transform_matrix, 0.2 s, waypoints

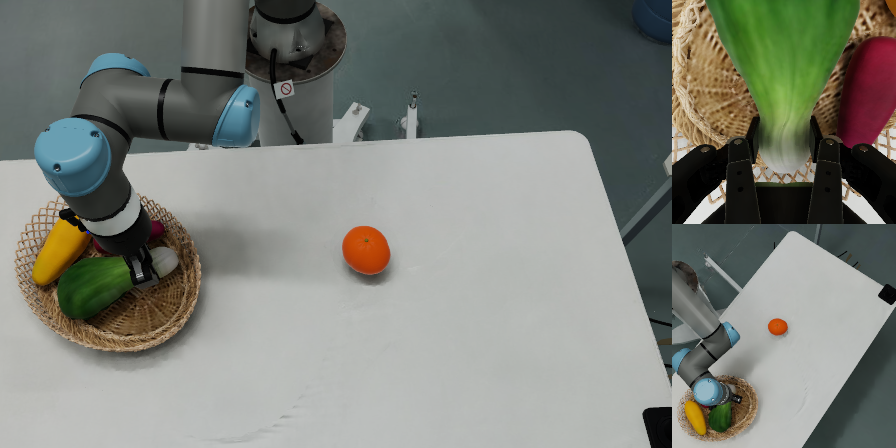R 568 27 43, 0 0 -100, -71 -70 0, 45. Camera 809 438 887, -44 -18 -88, -39 92 1
matrix: 0.703 -0.712 -0.001 0.568 -0.712 -0.703 0.001 0.027 -0.001 0.000 -1.000 0.043; gripper: 0.045

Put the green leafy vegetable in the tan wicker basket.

matrix: 0.703 -0.711 -0.001 0.568 -0.711 -0.703 0.001 0.026 -0.002 0.000 -1.000 0.033; gripper: 0.058
